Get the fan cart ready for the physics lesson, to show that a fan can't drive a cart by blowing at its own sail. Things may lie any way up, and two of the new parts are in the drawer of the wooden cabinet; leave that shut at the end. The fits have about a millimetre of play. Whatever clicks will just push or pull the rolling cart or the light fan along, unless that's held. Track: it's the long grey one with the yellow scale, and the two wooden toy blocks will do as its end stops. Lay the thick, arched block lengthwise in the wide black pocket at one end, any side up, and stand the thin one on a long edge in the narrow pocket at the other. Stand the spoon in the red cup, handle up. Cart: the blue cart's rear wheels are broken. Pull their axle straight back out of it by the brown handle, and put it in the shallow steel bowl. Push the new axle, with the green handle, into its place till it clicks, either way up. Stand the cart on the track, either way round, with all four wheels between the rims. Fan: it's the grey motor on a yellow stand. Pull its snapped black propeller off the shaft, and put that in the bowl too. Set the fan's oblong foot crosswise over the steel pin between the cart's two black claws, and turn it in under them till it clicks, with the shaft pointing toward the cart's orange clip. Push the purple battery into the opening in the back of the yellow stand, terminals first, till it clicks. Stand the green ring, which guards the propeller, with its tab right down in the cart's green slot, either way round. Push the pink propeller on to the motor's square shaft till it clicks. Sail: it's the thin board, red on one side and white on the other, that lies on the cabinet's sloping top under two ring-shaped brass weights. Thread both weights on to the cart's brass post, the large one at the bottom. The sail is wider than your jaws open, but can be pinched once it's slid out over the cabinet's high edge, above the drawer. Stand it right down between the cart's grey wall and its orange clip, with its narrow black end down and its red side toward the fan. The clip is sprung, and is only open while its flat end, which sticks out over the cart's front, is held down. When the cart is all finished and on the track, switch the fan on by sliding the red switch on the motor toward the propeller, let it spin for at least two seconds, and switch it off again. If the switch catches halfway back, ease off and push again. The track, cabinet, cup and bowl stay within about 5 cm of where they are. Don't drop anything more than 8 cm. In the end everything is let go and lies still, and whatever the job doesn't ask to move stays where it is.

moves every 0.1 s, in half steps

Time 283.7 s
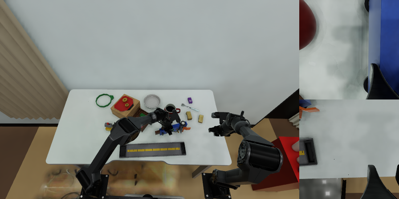C555 R594719338500599513600500498029 L530748360530595507529498404023

L509474515508498494490
L507486512506498496490
L502492508
L500498506
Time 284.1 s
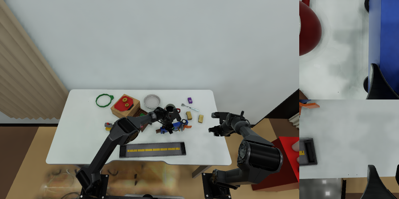C555 R594719338500599513600500498029 L531745362532594509529499404023

L500498504
R474500508500504506500 L484492501492490492490
R447500515499506514500 L470488498483482485490
R409500527497512524540 L441480491466466472490
R384500533496516532540 L419476493454454463490
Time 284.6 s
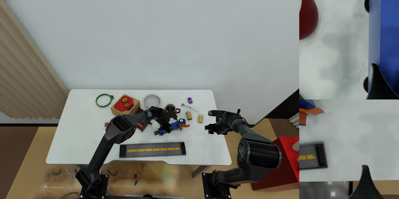C555 R586719341494599513600507494053 L526743360540591501539484409023

R370498536494518534536 L407472490445448457490
R368498536494518536517 L407470488443446455490
R366498536494518536506 L411470479443450453490
R366498536494518536500 L414470473441452453490
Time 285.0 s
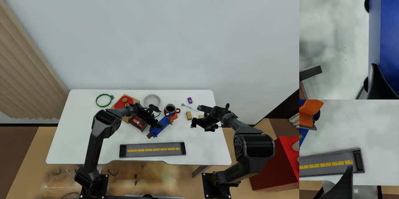C555 R566719348477597512596524485079 L509738360562578494557449436023

R366498536494518536500 L430472470447460459490
R366498536494518536500 L442472469454468463490
R366496538494520536500 L464478470466480470490
R366496540496520536500 L478480471474488475490
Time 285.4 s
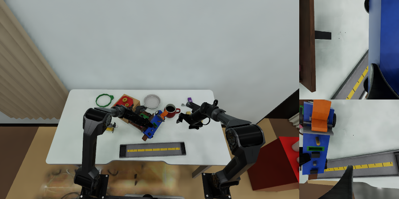C555 R545720354461591511588541474079 L499735359575566494559429460023

R368496542496520536500 L494486474483496483490
R368498542496518536500 L503488476487502489490
R378518539496518536500 L505490478491504490490
R388538535498518536500 L505490476491504490490
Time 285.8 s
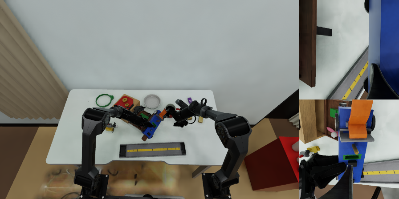C555 R524722361445583514575556464079 L498734359577564495558427464023

R415544527500514530500 L505490476491506490490
R437540520501510522500 L507492476492506492490
R463520514503506514500 L507492476492506492490
R478506507502502508500 L507492476492506492490
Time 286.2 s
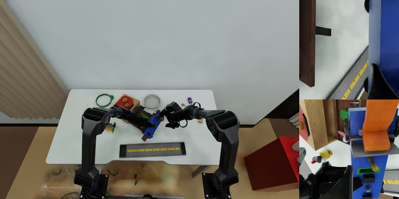C555 R516729364438576517566563459079 L498734359577563494558427464023

R488496503 L505492478492504492490
R492494500 L505492478492504492490
R492496498 L505492478492504492490
R492494500 L505492478492504492490
